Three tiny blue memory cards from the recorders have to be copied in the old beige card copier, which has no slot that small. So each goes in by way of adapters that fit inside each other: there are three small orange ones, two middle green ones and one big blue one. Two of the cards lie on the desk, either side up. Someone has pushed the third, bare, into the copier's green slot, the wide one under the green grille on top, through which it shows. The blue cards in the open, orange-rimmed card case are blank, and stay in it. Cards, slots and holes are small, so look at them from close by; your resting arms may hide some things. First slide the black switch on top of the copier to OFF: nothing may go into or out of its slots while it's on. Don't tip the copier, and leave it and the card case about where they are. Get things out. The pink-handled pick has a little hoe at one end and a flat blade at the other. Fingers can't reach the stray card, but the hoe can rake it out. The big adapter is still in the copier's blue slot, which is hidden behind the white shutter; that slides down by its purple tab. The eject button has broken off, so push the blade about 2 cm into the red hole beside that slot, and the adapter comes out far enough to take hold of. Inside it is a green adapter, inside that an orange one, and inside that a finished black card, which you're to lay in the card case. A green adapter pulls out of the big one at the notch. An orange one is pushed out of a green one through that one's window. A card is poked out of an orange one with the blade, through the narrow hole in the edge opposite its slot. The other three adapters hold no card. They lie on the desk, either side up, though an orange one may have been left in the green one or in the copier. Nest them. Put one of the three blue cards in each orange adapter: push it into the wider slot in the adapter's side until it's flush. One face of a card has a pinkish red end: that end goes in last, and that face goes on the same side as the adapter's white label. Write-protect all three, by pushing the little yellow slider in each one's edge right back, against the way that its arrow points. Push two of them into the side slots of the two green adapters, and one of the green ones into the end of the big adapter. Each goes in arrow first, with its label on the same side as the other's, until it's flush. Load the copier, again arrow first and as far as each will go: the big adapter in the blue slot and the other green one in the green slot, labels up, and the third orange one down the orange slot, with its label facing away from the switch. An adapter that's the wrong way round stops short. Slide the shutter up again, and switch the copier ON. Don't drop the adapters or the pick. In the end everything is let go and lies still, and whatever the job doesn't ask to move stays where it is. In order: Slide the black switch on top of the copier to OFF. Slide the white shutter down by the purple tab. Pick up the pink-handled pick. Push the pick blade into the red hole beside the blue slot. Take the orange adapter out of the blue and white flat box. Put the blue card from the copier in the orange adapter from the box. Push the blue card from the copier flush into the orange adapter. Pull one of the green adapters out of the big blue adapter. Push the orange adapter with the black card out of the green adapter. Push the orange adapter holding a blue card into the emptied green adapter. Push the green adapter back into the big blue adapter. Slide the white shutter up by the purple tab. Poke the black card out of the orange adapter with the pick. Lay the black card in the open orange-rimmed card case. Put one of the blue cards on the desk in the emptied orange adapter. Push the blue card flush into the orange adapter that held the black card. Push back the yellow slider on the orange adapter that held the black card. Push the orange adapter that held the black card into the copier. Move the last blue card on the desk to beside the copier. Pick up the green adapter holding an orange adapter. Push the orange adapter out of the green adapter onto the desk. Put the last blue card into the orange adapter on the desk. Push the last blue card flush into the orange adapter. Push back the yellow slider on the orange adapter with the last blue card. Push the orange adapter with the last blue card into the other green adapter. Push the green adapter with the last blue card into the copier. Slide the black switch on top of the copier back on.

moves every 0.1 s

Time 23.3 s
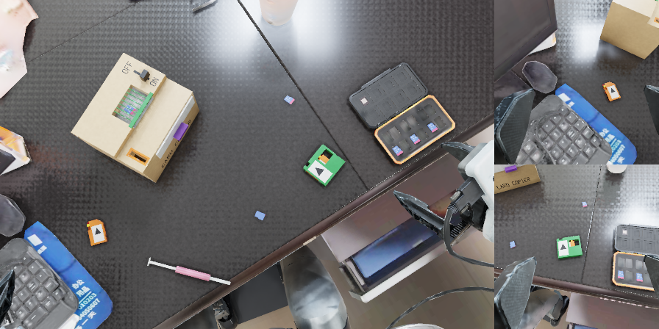C578 R551632274445561557574504567083e575623212 L416635243507559580600493496082e433632184

R492502502500500500460 L504501507500502500460
R485504504500500500460 L508502513500503500460
R467509507500499499460 L517504527501506501460
R455513509499498499460 L524505537500509501476
R440517511498497498472 L533507550500513502489
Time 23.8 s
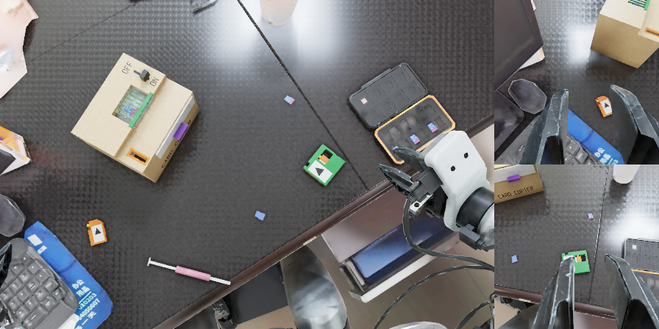C578 R540633279445559560574502567016e572628221 L421635254513557581599495488027e432633191

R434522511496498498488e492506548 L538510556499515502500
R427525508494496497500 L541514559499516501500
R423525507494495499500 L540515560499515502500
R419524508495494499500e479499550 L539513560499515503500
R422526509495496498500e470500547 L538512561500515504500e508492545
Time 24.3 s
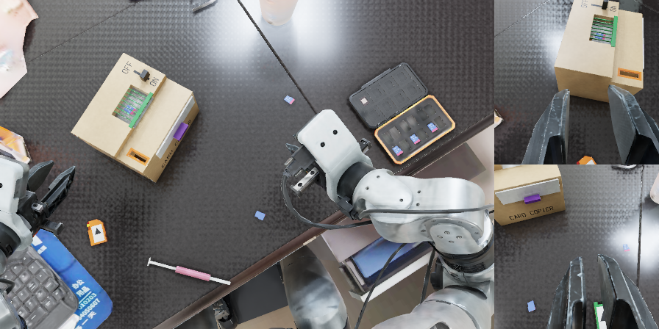C578 R510641287445561557572500570010e564630243 L438639280530557576594496466026e433634212

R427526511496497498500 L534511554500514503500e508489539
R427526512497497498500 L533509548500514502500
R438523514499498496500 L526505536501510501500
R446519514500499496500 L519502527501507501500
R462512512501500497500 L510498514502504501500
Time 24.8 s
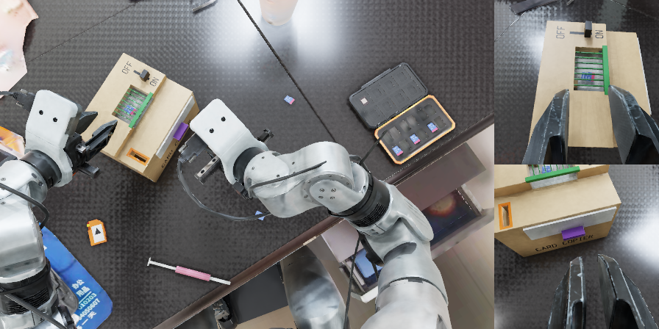C578 R481651291444565551569502572010e544633256 L449644296540559570588496453026e437631224

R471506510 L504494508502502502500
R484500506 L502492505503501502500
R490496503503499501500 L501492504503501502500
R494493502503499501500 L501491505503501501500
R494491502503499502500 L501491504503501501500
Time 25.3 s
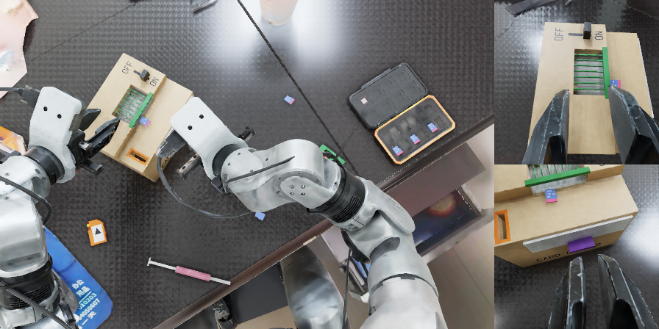C578 R477654293447567552570501571010e539634257 L449645297540559570588497452026e437631224

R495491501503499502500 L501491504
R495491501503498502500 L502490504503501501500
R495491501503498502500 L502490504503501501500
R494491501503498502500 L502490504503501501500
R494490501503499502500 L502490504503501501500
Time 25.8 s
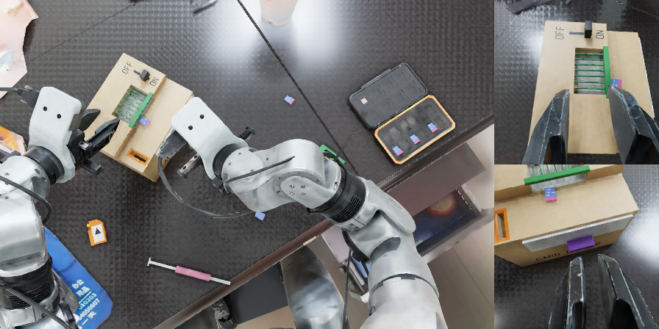C578 R477654293447567551570501572010e539633257 L449645297540559570588497452026e437630225

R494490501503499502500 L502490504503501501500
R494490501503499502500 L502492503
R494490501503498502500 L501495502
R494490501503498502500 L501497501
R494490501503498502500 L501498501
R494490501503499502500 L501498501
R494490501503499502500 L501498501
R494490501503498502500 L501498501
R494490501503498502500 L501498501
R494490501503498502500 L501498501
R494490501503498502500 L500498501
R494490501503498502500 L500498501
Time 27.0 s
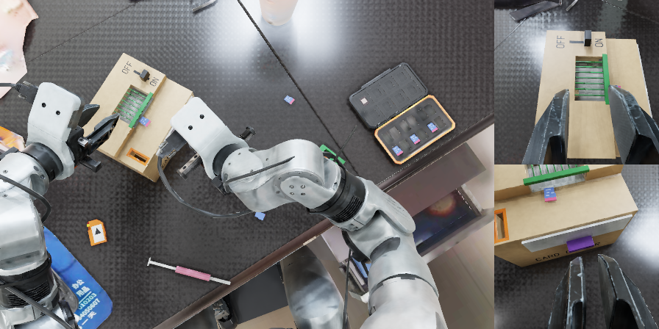C578 R477654293447567552570500572010e539634257 L449643298540558571588498452026e437630225

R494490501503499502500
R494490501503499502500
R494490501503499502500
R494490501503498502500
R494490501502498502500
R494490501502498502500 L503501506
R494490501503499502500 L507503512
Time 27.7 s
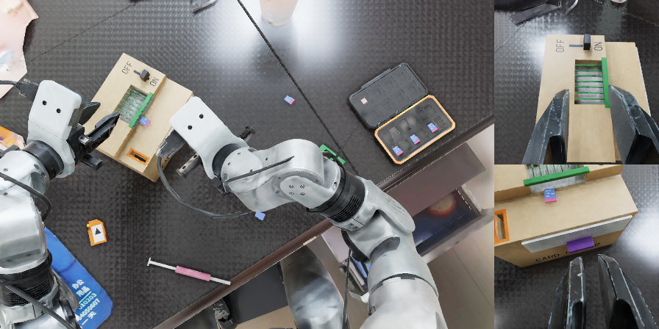C578 R477654293447567552570500571010e539633257 L450642299540558571587499451026e438629227

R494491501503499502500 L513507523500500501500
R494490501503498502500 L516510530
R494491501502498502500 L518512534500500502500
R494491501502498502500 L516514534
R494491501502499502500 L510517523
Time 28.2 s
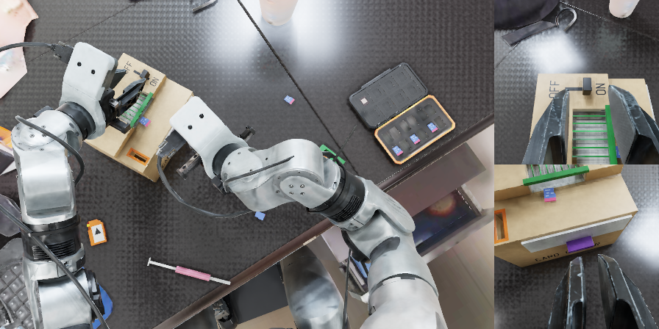C578 R477654293447567552570500571010e539633257 L458645312540557572587500451026e445626235

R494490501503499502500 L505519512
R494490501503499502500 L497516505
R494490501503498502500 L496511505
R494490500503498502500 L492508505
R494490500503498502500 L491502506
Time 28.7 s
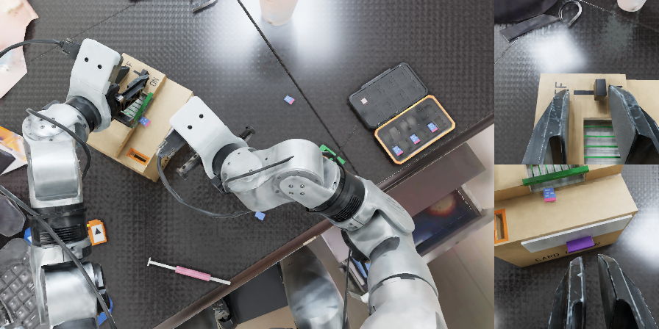C578 R477654293447567552570500571010e539633257 L457650315540558571587500451026e447625238

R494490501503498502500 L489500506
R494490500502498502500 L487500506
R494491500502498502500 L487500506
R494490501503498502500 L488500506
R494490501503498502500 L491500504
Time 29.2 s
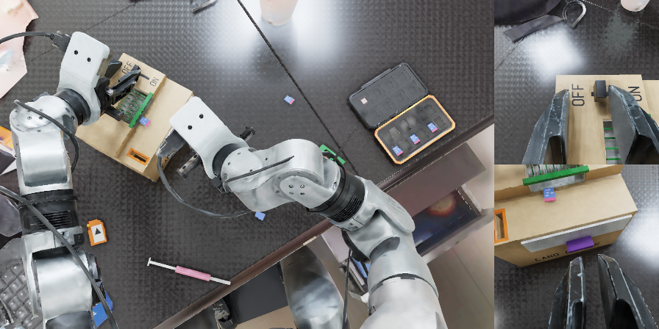C578 R477654293447567552570500571010e539633257 L454650317542558570586499449026e447620240

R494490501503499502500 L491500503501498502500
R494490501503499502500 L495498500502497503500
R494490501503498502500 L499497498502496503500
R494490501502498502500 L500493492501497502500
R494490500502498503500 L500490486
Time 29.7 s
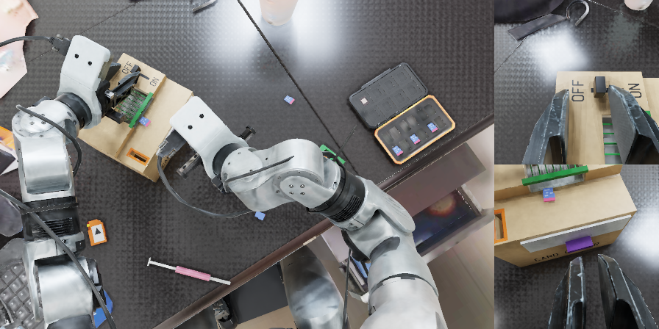C578 R477654293447567552570500571010e539633257 L453650316539558572587501452027e446623238

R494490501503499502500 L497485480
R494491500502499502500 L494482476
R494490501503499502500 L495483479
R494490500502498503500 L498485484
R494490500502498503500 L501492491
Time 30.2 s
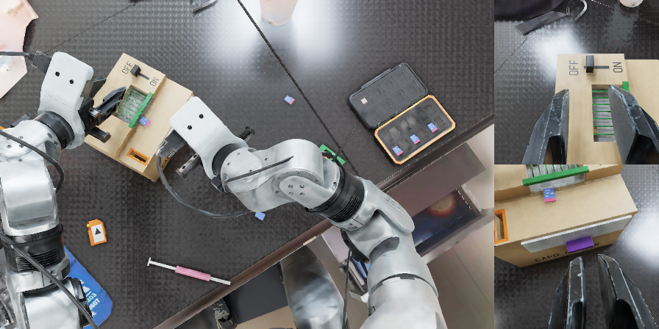C578 R477654293447567552570500571010e539633257 L450644308538558572587503452027e441626232

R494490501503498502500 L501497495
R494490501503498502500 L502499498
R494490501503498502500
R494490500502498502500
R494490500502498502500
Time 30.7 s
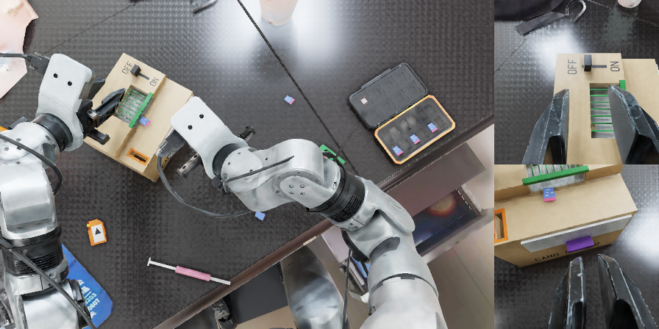C578 R477654293447567552570500571010e539633257 L450644307538558572587502451027e440627232

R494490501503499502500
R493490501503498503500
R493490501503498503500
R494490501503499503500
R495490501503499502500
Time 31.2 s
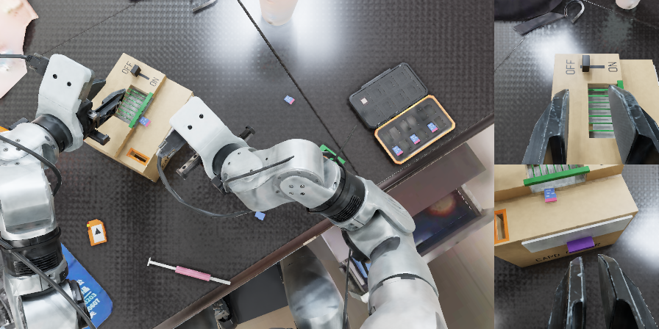C578 R477654293447567552570500572010e539633257 L451644307539558572587501451027e440627232

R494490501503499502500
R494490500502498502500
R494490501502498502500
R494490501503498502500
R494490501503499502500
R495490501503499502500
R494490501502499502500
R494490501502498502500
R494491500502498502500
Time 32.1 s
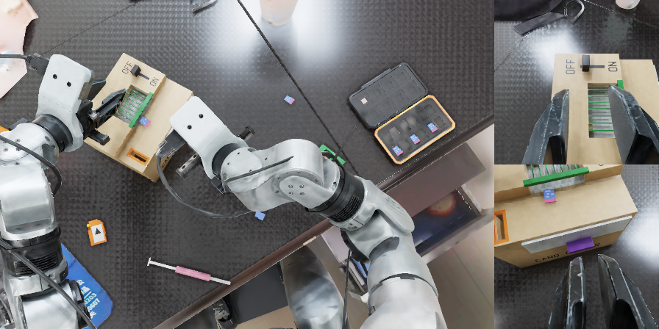C578 R477654293447567552570500571010e539633257 L451644307539558572587501451027e440627232

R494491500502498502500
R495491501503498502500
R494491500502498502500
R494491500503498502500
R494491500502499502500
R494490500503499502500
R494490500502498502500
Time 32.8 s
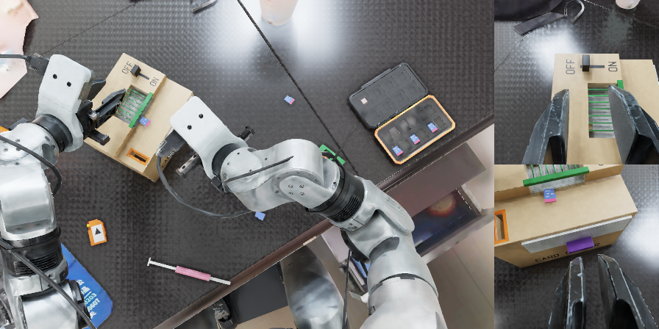C578 R477654293447567552570500571010e539634257 L451644307539558572587501451027e440627232

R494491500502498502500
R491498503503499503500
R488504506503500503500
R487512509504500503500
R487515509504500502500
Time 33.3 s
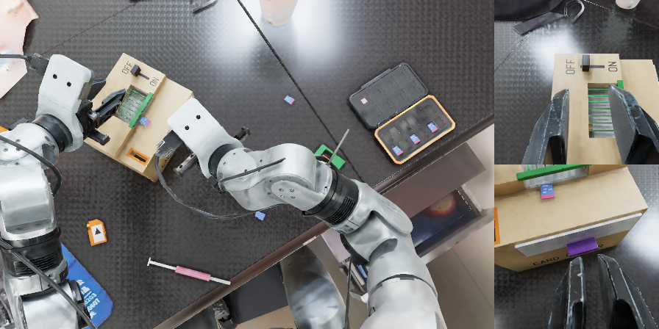C578 R475658294447567552571501571010e539634256 L451644307539558572587501451027e440627232

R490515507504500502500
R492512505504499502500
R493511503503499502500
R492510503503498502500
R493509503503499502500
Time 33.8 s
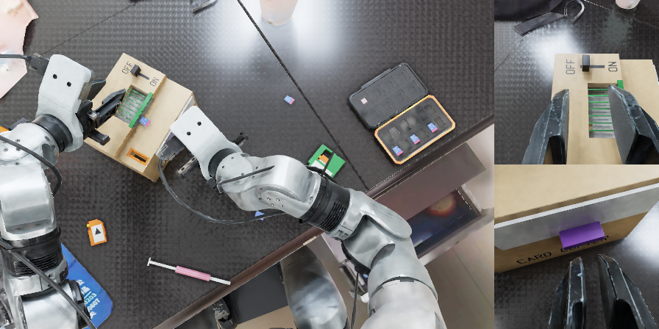C578 R475668295448567553571500570010e539636254 L451644307539558572587501451027e440627232

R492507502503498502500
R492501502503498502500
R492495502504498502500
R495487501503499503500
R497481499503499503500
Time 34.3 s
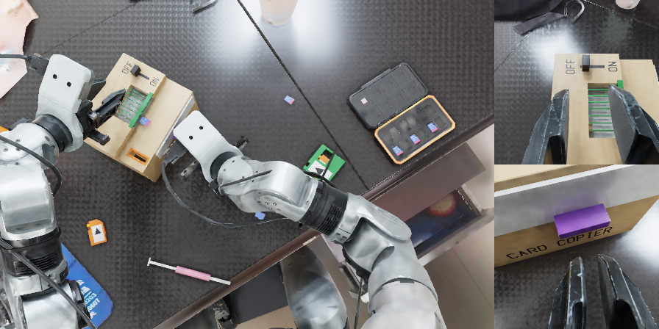C578 R475672295448567553571500570010e539637253 L451644307539558572587501451027e440627232

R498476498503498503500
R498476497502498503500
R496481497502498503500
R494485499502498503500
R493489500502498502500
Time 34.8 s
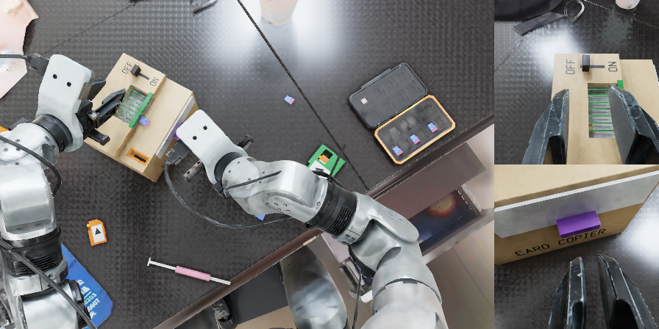C578 R477668294447566554571499570010e541636253 L451644307539558572587501451027e440627232

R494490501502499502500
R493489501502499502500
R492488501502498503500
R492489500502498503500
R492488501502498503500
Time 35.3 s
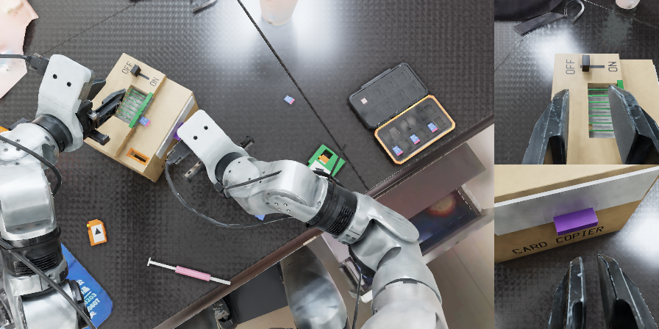C578 R477668294448566554571499570010e541636253 L451644307539558572587501451027e440627232

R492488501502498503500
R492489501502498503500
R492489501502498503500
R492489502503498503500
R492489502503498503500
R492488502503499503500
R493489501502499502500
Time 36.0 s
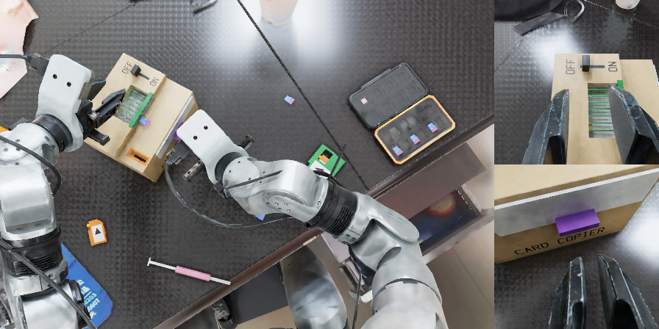C578 R477668294448566554571499570010e541636253 L451644307539558572587501451027e440627232

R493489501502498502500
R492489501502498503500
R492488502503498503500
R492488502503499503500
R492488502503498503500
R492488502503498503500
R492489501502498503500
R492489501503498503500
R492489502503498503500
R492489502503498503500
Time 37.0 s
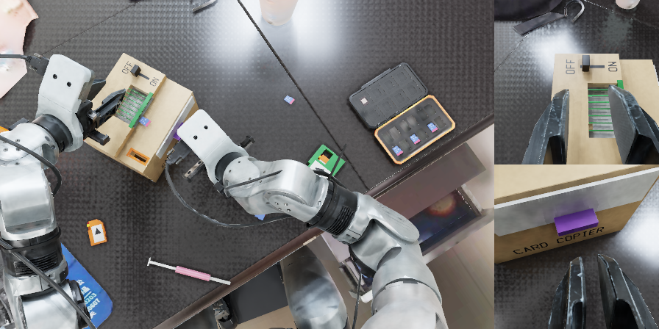C578 R477668294448566554571499570010e541636253 L451644307539558572587501451027e440627232

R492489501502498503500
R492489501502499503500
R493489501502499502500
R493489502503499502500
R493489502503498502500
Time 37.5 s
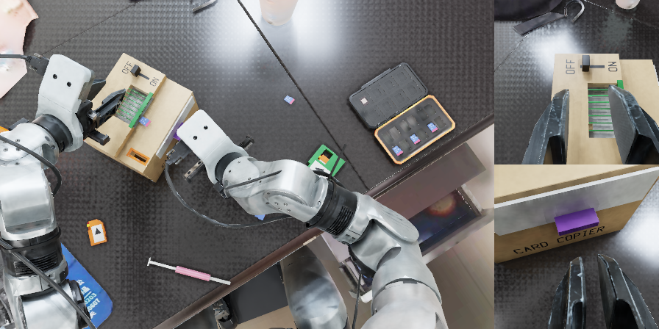C578 R477668294448567554571499570010e541636253 L451644307539558572587501451027e440627232

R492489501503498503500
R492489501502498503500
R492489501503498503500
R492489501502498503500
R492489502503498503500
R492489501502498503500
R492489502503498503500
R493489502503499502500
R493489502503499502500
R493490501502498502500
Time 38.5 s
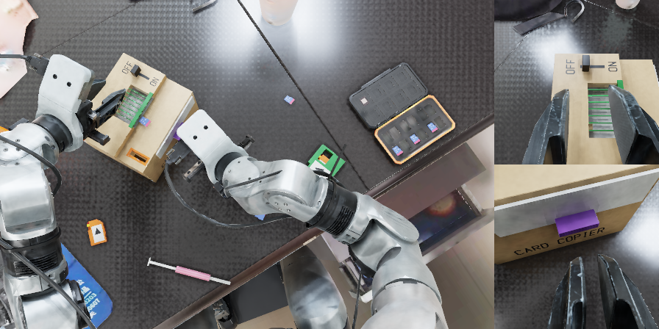C578 R477668294448566554571500570010e541636253 L451644307539558572587501451027e440627232

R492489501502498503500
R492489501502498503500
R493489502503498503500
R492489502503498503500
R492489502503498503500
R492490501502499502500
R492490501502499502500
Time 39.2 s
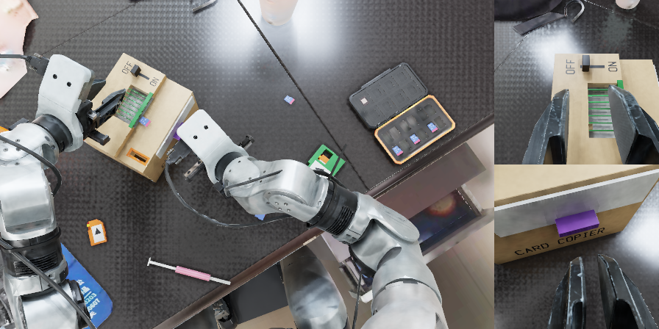C578 R477668294447566553571500570010e541636253 L451644307539558572587501451027e440627232

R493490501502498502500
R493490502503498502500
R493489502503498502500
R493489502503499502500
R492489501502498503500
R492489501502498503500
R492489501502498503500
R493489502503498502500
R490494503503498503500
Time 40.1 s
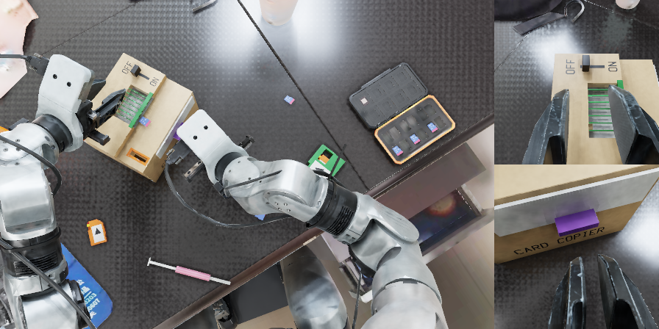C578 R477668294448566553571500570010e541637253 L451644307539558572587501451027e440627232

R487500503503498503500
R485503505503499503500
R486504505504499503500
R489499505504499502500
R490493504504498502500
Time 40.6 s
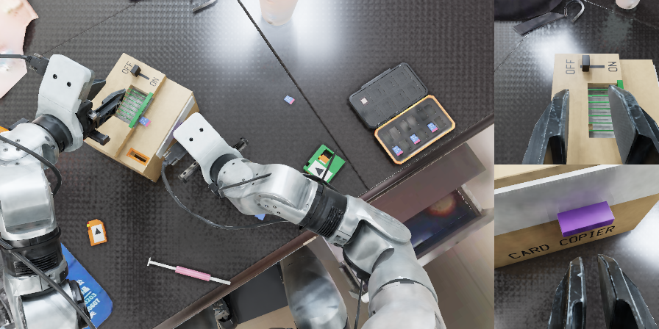C578 R475673295447566554572500570010e540637252 L451644307539558572587501451027e440627232

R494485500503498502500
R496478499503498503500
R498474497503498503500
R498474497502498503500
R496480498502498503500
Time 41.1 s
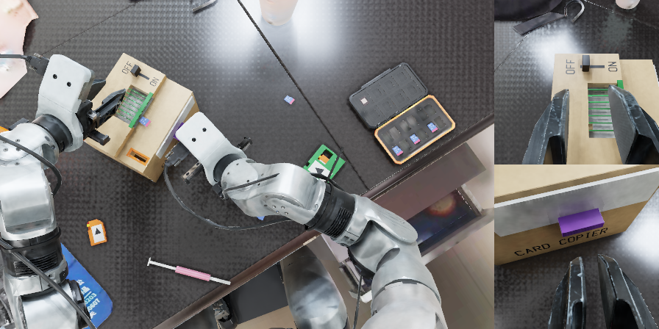C578 R476668294447565554571499570010e541637252 L451644307539558572587501451027e440627232

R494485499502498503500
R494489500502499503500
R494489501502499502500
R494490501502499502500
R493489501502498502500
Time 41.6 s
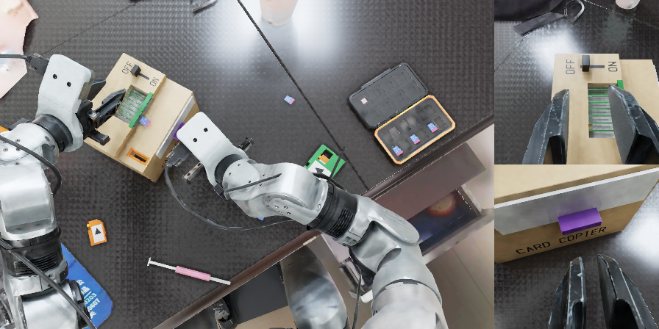C578 R477668294448565554571499570010e542637252 L451644307539558572587501451027e440627232

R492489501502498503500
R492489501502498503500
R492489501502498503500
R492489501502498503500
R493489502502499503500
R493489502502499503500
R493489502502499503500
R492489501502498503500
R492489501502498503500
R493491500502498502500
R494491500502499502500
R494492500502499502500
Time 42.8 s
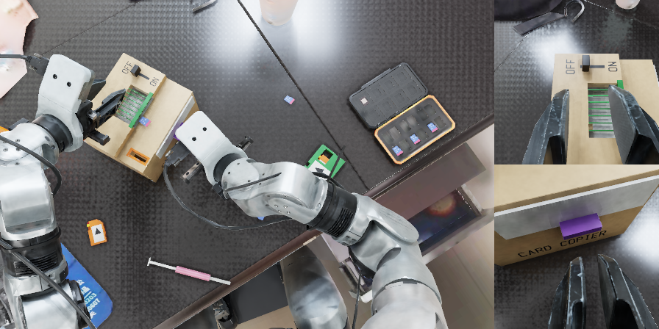C578 R476667294447565555571499570010e541637253 L451644307539558572587501451027e440627232

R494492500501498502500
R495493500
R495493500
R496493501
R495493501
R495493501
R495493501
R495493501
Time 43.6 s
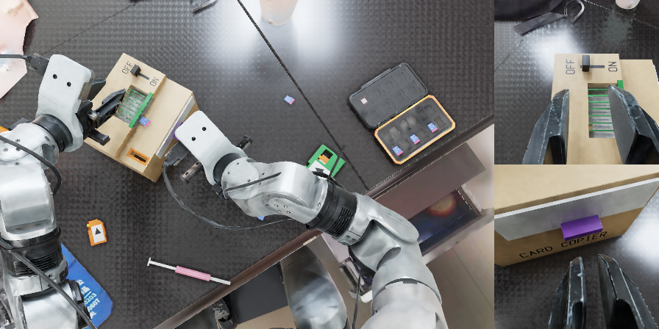C578 R476666294446565554571499571010e541637253 L451644307539558572587501451026e440627232

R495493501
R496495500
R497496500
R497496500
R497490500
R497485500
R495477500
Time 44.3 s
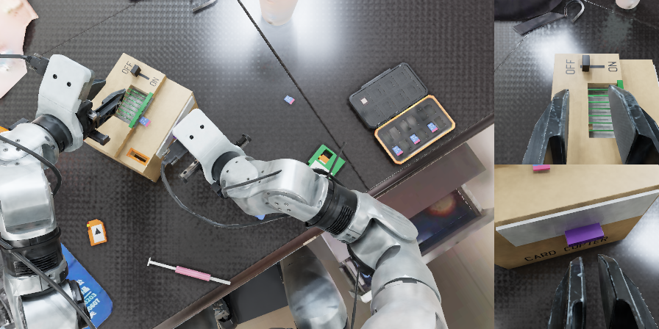C578 R475664294446564554570500571010e541636254 L451644307539558572587501451026e440627232

R495473501
R491480503
R489489504
R492496504
R496498502
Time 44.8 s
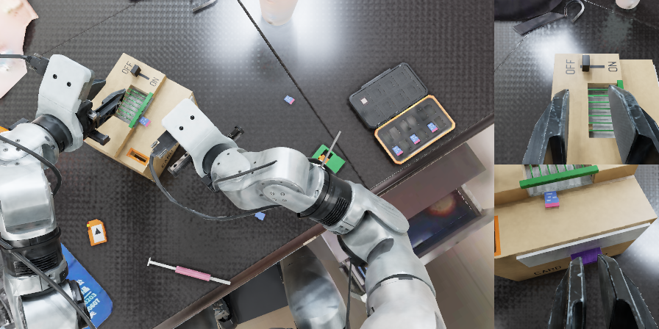C578 R473659295445564554570500571010e538634256 L451644307539558572587501451026e440627232

R498497501
R497497501
R497497501
R498497501
R497496501
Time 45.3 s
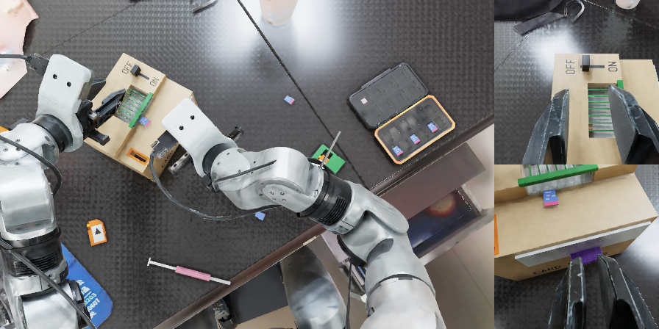C578 R473659295446564554570500571010e538634256 L451644307539558572587501451026e440627232

R497496501
R497496501
R497496501
R497496501
R498497500
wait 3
R499504501
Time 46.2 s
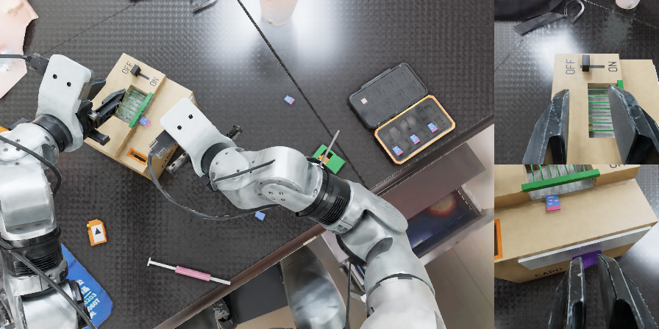C578 R472658295445564554570500571010e537634256 L451644307539558572587501451026e440627232

R499510502
R500515503
R502519502
R502519502
R502520502
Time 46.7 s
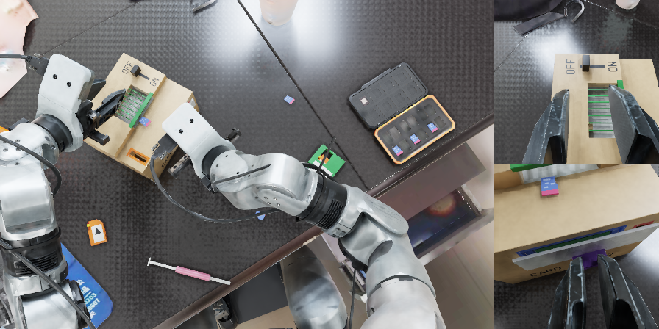C578 R472664296444563554570500572010e538635255 L451644307539558572587501451026e440627232

R502519501
R502518501
R502512501
R502507501
R505499498
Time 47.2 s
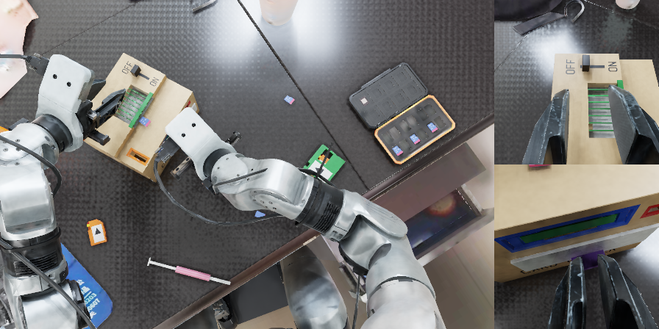C578 R472669296444563554570500572010e538636254 L451644307539558572587501451026e440627232

R508494496
R509489495
R508487495
R505492496
R503497497
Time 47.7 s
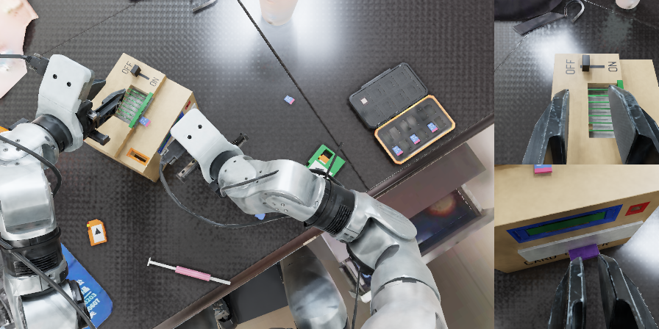C578 R474665294445563554570499572010e541636254 L451644307539558572587501451026e440627232

R502500499
R502501500
hold
hold
R502501500
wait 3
L500493500
L500486500
L506484486500508502500
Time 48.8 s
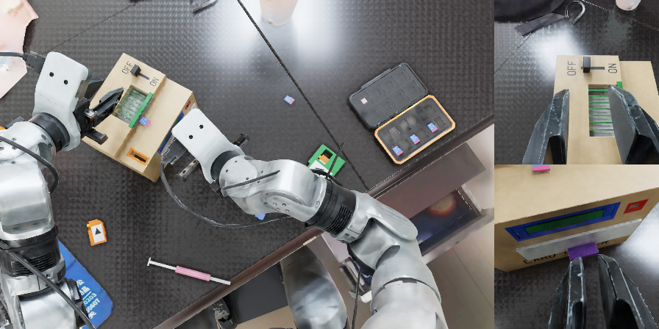C578 R475665294445563554570500571010e541636253 L450641306539558571587501451026e439626231

L512487472499516503500
L521497453498527505500
L529506442496534506500
L532513436496538506500
L533515435497539506500
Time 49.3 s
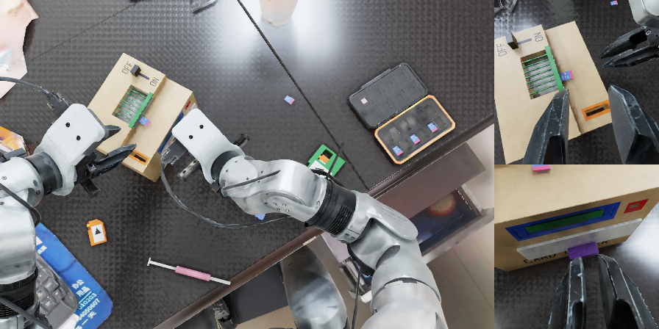C578 R475665294445563554570500572010e541636253 L458643285559566547560504420026e432626221

L530522436497538506500
L528525437498537506500
L526531440498536505500
L524534442498535505500e492498476
L522538444498533505500e493496480
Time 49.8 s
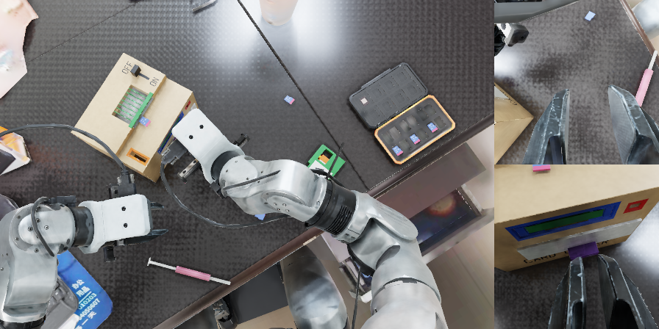C578 R475665294445563554570500572010e541636253 L468656258567574509511503401026e429629209

L522540444497532504500
L523537451496527502500
L516535459498523504500
L509528474498514503500e500501498
L504524486499507501500e500499500
